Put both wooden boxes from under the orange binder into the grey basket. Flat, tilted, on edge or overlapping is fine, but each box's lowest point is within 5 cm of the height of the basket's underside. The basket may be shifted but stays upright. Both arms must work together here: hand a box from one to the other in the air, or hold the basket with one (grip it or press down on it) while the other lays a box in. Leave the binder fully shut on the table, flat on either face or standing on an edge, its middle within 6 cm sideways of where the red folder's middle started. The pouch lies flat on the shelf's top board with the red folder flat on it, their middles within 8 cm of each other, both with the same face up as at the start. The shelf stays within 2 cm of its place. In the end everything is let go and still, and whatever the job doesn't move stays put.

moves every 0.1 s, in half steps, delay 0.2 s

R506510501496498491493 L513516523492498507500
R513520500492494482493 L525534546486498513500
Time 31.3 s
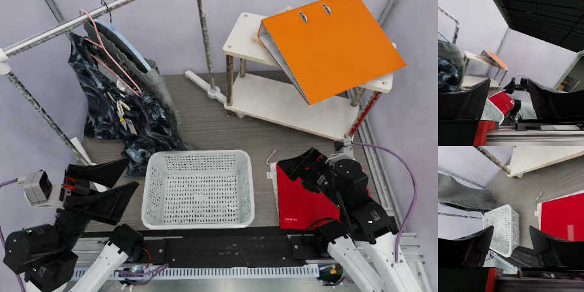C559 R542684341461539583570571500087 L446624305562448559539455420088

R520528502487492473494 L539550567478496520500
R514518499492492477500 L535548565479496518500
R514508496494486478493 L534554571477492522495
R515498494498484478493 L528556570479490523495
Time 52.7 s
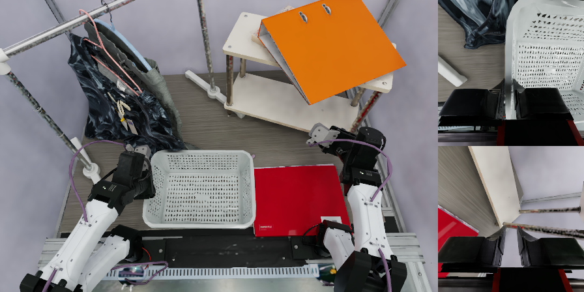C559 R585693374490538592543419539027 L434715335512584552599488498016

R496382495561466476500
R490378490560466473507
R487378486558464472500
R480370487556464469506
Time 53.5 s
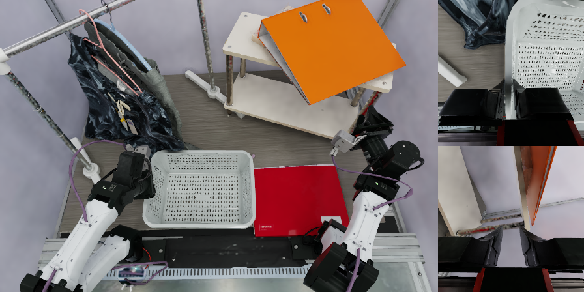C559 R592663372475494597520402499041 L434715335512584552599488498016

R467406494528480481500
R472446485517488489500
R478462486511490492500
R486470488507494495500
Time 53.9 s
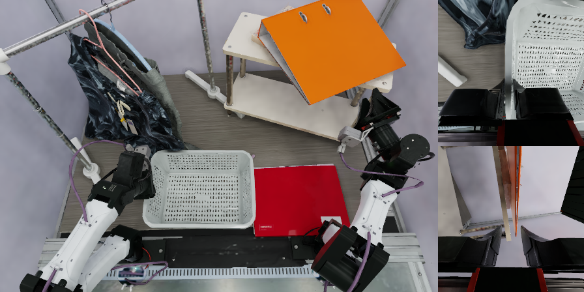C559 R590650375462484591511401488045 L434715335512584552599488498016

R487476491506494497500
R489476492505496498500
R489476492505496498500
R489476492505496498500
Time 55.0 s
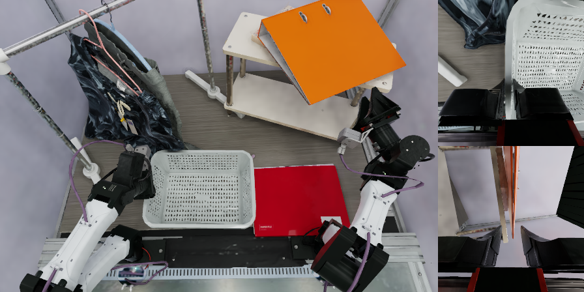C559 R588648374460483590509402485045 L434715335512584552599488498016

R490480493
R490480493
R490480493
R490480493
R490480493
R492482493
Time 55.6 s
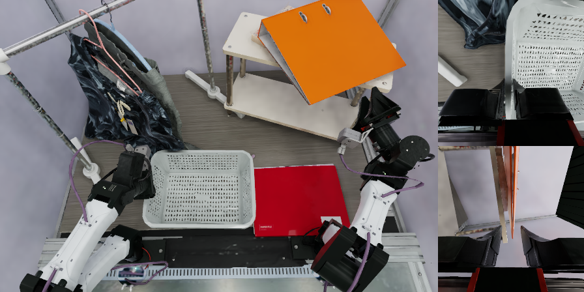C559 R588648374459482590509402485045 L434715335512584552599488498016

R492482493
R492482493
R492482493
R492482493
R494484494
R496486495
R496486495
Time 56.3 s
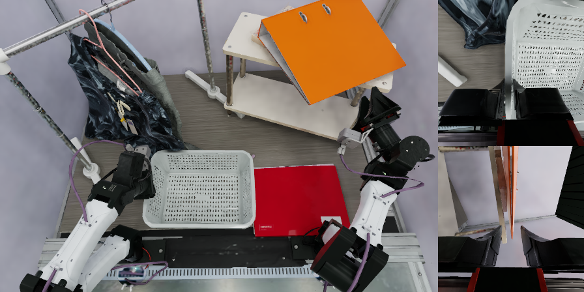C559 R588647374459482589510402485045 L434715335512584552599488498016

R496488495
R496488495
R496488495
R497488496
R497488496
R497488496
R497488496
R497488496
R497490496
R496492498
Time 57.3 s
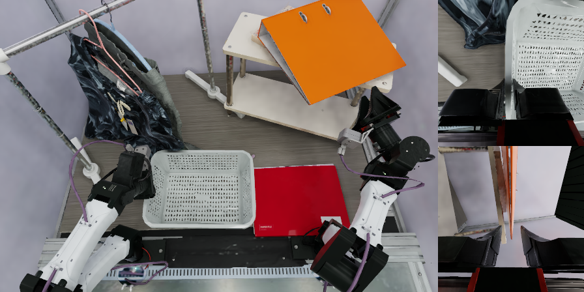C559 R587647374458482589509402484045 L434715335512584552599488498016

R498496499
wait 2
R488492523501490498500
R475488546502482496500
R467486564502474496500
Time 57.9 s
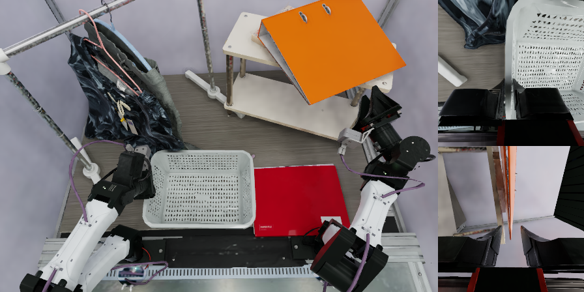C559 R587646373458481589509402484045 L434715335512584552599488498016

R460492569502472496500
R469500554500478496500
R470494538503482495500
R469484528506484494500
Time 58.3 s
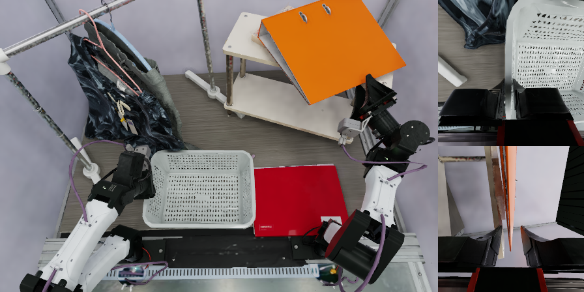C559 R584645383449482584510402485045 L434715335512584552599488498016

R472488530505484496500
R477498526502488496500
R481502522501490498495
R482502517501490498495
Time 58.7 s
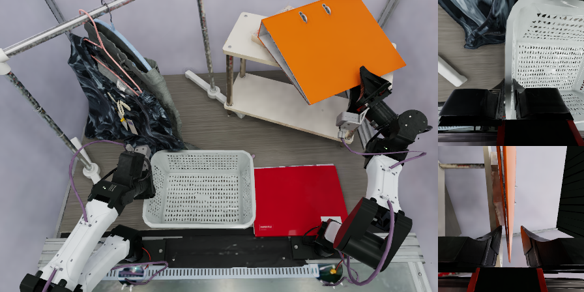C559 R581643388442482579509402484045 L434715335512584552599488498016

R481500519501490498500
R481502522501490498500
R480502521498490499500
R482502516498492499500
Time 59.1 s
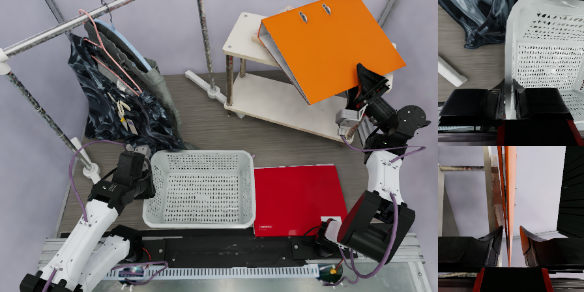C559 R580643390440481578509402483041 L434715335512584552599488498016

R485504510498494499460
R489508508497494501460
R490504506500496500471
R491500504500498500482
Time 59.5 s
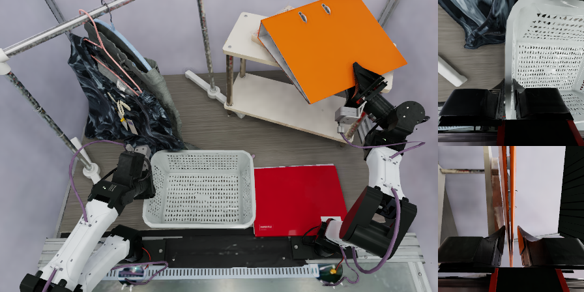C559 R579643392437482576509402484024 L434715335512584552599488498016

R491500504500498500482
R491500504500498500482
R491500504
R491500504
R491500504
R491500504
R491500504
R492500502
R495500502
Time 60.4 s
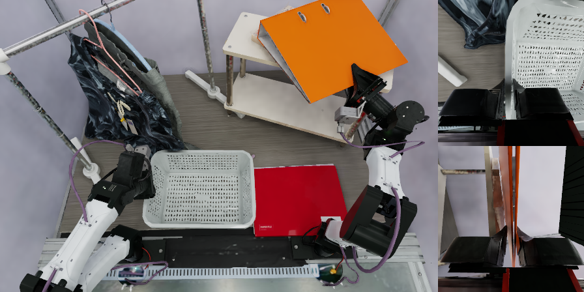C559 R578643392437482576509402484019 L434715335512584552599488498016

hold
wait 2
R501456494506500497490
R501414489513502493490
R502370480518504492490
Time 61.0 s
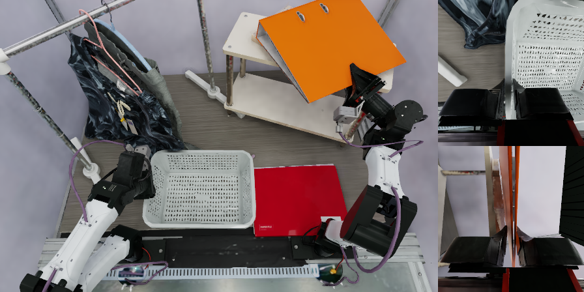C559 R578643392437482576509402485019 L434715335512584552599488498016

R503336470525506488490
R505358466527508487490
R480350448533512486490
R459346432534514487490
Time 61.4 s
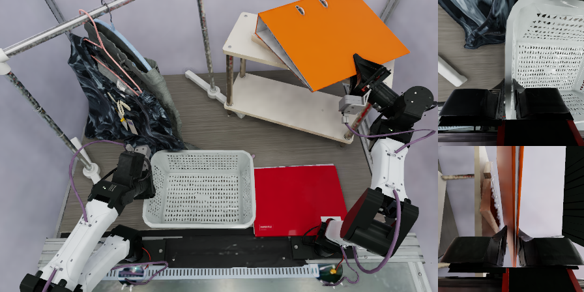C559 R577633393435484574512401489019 L434715335512584552599488498016

R462366436532514488490
R474370438539516483490
R477374437544522483490
R472380439539524487490
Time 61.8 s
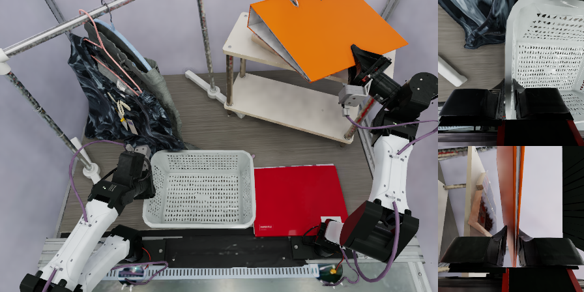C559 R571625390433486573514401494019 L434715335512584552599488498016

R455378437537526490490
R441368425537524490490
R466372429543524487490
R469370426545526488490
